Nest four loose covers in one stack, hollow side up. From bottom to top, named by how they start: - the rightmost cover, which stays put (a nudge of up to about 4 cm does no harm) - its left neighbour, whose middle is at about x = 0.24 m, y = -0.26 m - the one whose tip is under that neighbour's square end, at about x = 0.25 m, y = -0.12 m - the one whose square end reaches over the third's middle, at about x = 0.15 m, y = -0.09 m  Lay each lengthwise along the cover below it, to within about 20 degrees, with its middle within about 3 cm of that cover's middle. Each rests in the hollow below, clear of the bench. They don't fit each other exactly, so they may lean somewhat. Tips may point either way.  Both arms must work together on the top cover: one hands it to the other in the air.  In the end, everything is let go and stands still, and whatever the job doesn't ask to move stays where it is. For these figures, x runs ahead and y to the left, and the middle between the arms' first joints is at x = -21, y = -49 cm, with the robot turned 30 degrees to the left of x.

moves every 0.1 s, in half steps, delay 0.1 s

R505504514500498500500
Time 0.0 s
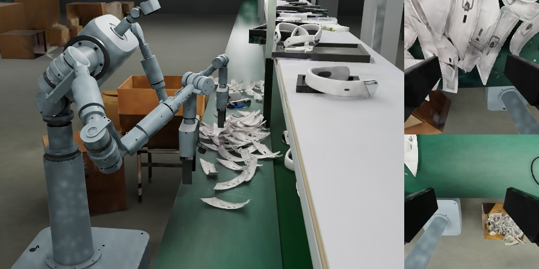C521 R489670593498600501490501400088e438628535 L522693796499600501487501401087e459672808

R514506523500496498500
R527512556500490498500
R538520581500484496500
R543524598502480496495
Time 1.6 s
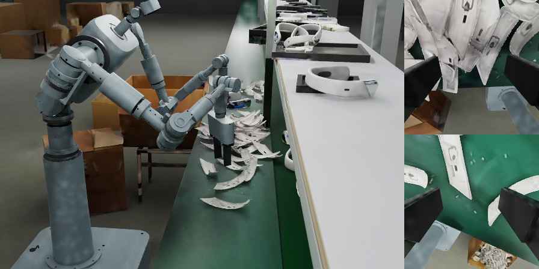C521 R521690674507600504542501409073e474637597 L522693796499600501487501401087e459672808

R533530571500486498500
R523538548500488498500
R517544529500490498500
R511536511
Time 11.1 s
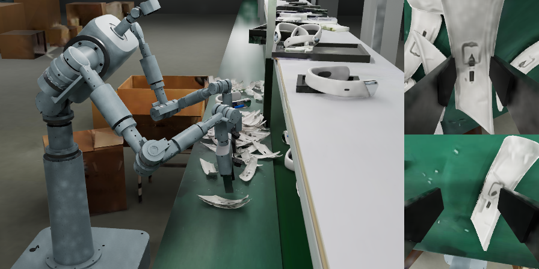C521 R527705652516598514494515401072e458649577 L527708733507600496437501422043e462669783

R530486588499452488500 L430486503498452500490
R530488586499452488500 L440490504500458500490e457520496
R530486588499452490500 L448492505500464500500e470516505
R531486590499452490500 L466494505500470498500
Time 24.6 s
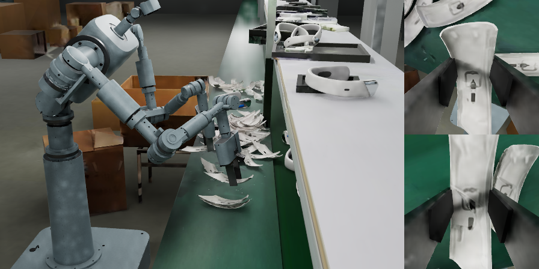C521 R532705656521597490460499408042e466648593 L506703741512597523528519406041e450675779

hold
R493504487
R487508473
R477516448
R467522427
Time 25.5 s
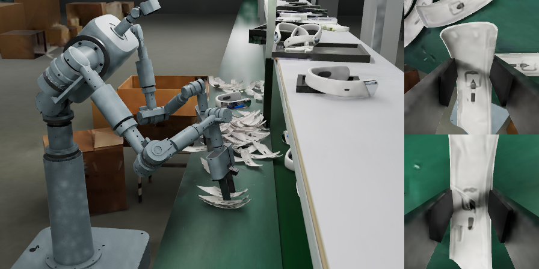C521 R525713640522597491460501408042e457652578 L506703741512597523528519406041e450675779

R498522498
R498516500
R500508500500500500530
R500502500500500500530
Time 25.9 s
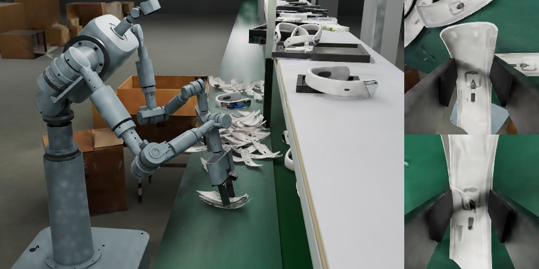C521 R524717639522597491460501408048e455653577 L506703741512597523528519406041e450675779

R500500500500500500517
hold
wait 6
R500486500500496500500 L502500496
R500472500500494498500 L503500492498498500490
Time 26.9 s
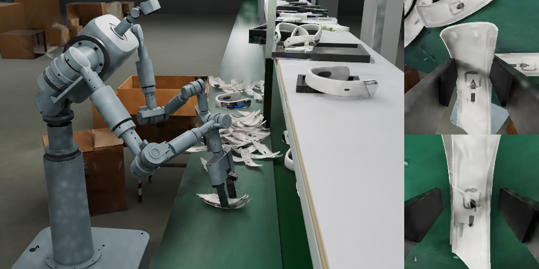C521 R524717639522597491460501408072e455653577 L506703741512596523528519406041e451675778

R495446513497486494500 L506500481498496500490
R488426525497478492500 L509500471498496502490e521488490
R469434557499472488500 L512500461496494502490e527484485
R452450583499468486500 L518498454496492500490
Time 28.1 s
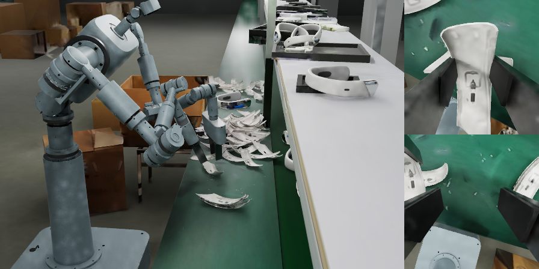C521 R498689683544589508521498402072e464650595 L514704717508598517540512409041e460665765

R456478583497470490500e525478552 L505498485e523488506
R470490565497474490500 L505498493
R490514547499480492500 L502500496
R507536531499486494500
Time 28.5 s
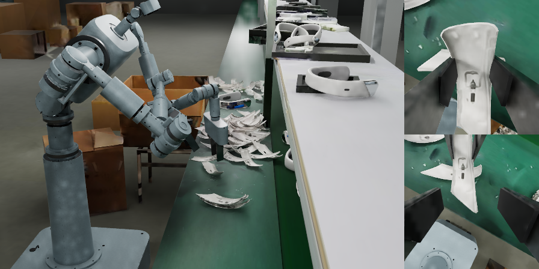C521 R490686700548586517541495409072e468647605 L515703714507598516542512410041e463663764

R511534513498492496500
R509524505 Le513496515
R504512502 Le513496515
Re505494493
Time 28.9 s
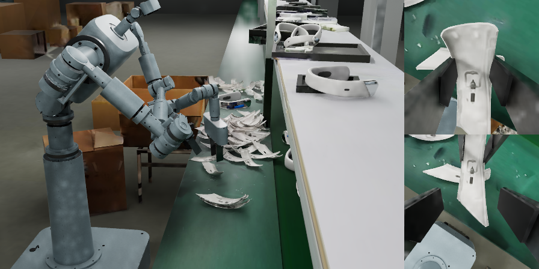C521 R492691703550585519546493411072e467647605 L515704714506599516542512410041e464662765

Re505492493
hold
hold
hold
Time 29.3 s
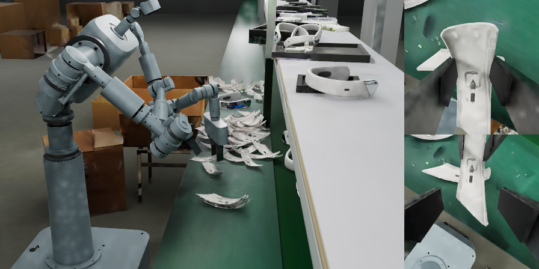C521 R492691703550585519546493411072e468647605 L515704714506598516542512410041e465662766

hold
hold
R506512501
R512524503502504502500
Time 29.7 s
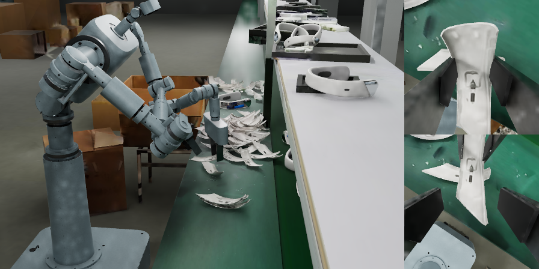C521 R492692703550585519546493411072e467647605 L515704714506598516542512410041e465662766

R520536504502508502500
R525546508500508500500
R519538506
R513526505
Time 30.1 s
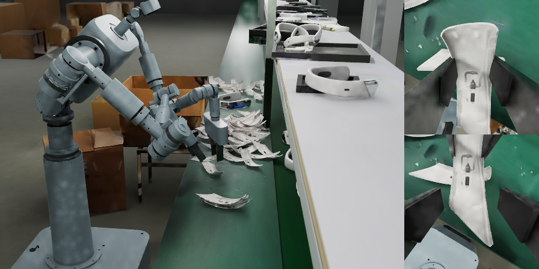C521 R497700704550585517542494409072e466649605 L515704714506598516542512410041e465662766

R510518503
R508514501
R504508502500500500461
R502502500500500500461
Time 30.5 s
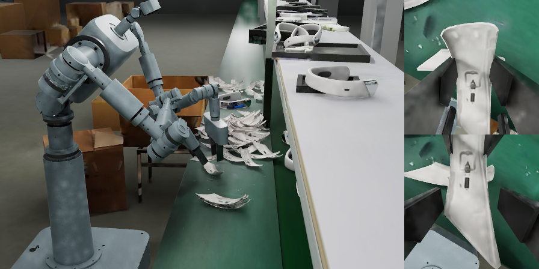C521 R499703705550585517541494409064e465650605 L515704714506598516542512410041e465662766

R500500500500498500477
R500500500500498500488
R500500500500500500488
R500500500500500500488
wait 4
L500500500500500500540
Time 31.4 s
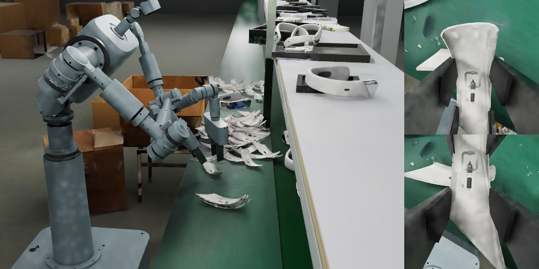C521 R499703705550585517542494409045e465650605 L515704713507599516543512410041e465662766

L500500500500500500540
L500500500500498498533
L500500500500498498512
hold
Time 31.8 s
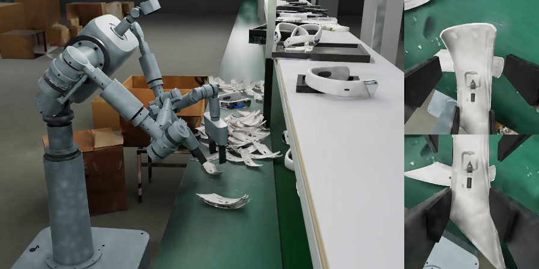C521 R499703705550585517542494410045e465650605 L515703714507598516542512410087e465662766

hold
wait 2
L500484498
L498468496
R507498489500506500490 L497446494
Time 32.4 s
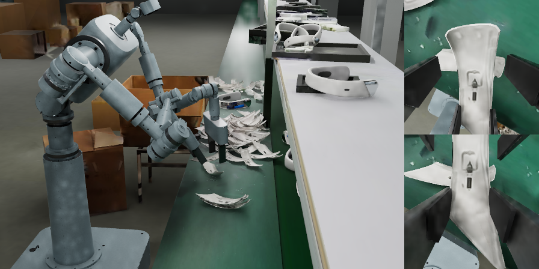C521 R499703705550585517542494409045e465650605 L515702714507598517542512410088e465662765

R512496477500512500490 L499428494
R526492453502526502490 L513446527
R538488434502540502490 L524472564
R545486421502546502490 L535486591
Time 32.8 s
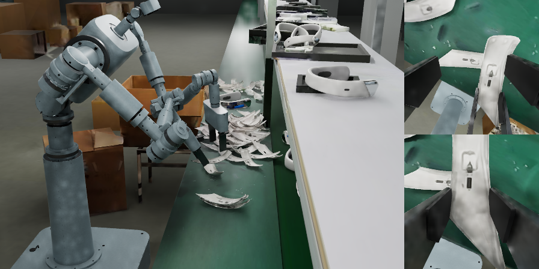C521 R503703697551585510527495404045e464650603 L516690717507598516542511410088e469659765

R548484415504548502490 L540492609
R550484413504550502490 L535496597
R550484411504550502490 L530494580
R545486421504546502490 L519496550
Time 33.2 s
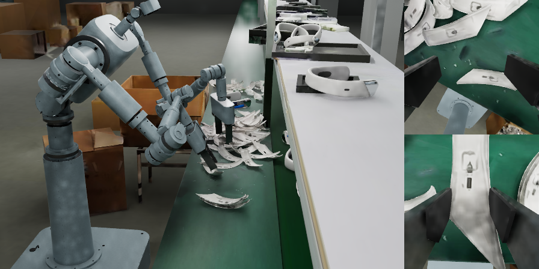C521 R513699679551586493491498400045e464651600 L523688737507598516542512410088e472661778

R537490428502542502490 L511498531
R523502444502530502490 L505498514
R508514455502518500490 L502500504
R499516466500510500490
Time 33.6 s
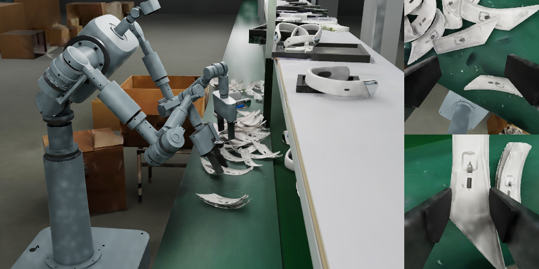C521 R520698665546587482464500407045e463651597 L525688743507598516542512410088e473661783

R496516478
R499508490
R500502496 Le495502490
Le495502490
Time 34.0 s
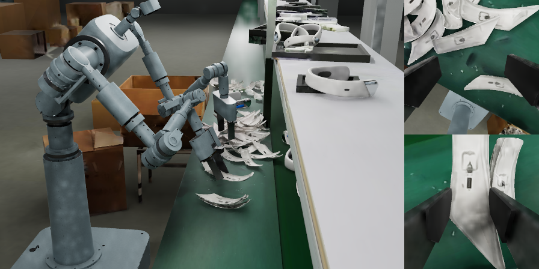C521 R519701661545587480461499408045e462652594 L525688743508598516542512410088e473661782

hold
hold
hold
hold
hold
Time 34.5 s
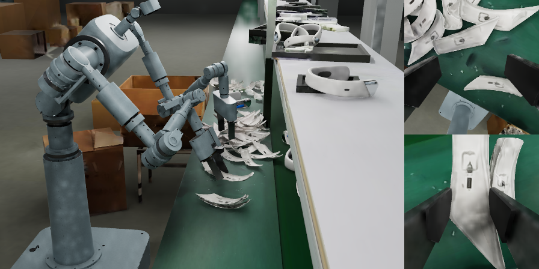C521 R519701661545587480461499408045e462652594 L526688743508598516542512410088e472662782

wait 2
R493504487
R487508473500502500490
R477516448
R469522429
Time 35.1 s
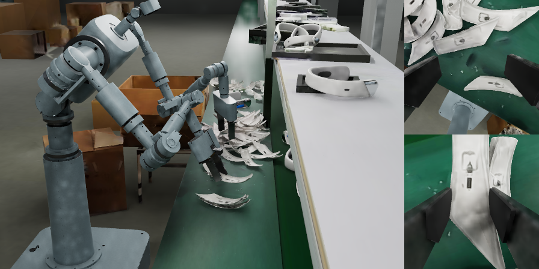C521 R518702657546587480461500408045e460653590 L526688743508598516542512410088e472662782

R473532432
R479538450
R487536473
R495530488
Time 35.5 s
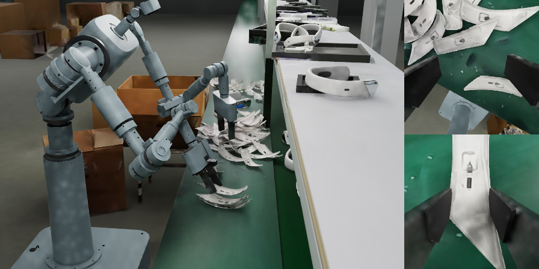C521 R513708645545587480460499408045e454654578 L526688743508598516542512410088e472662782

R498522496
R498516498
R500508500500502500527
R500502500500502500527
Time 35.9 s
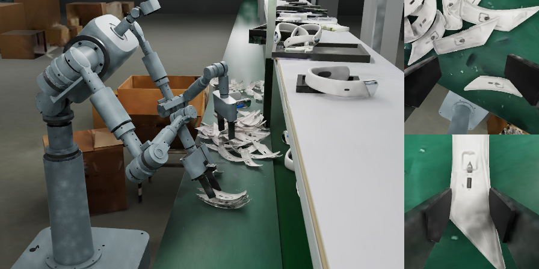C521 R512712644545587480460500408051e452656577 L526688743508598516542512410088e472662782

R500500500500500500515
hold
hold
hold
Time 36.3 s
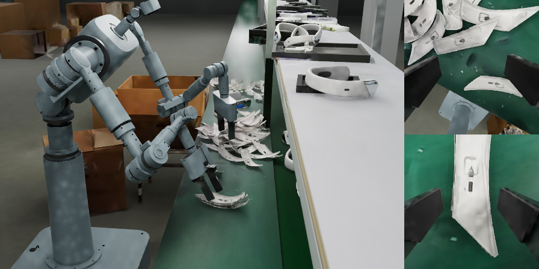C521 R512712644545587480460500408072e452656577 L526688743508598516542512410088e472662782

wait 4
R500488500
R500476500
R500448496
R497424494
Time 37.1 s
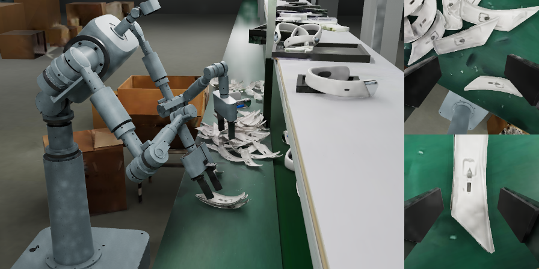C521 R511709644545587479460499408072e453655577 L526688743508598516542512410088e472662782

R487426473500500498509
R473436452500500498509
R473454450500500500508
R478466456500500500505e499468450
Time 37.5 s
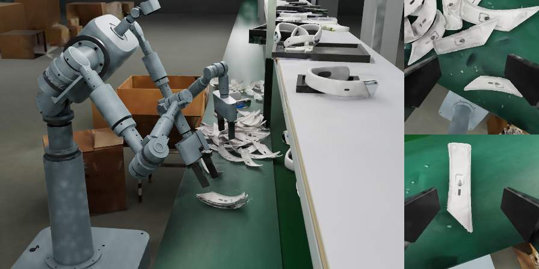C521 R507695637545587479460499408082e455650572 L526688743508598516542512410088e472662782

R485478467e504468459
R492486481
R497494490
hold
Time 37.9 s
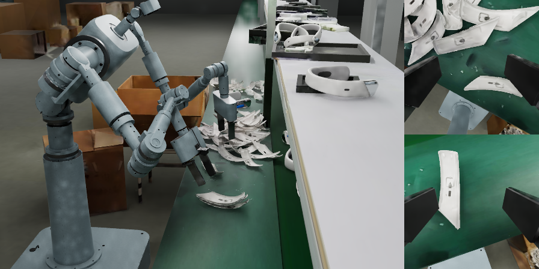C521 R504690631545587479460499408085e455645565 L526688743508598516542512410088e472662782

hold
hold
hold
hold
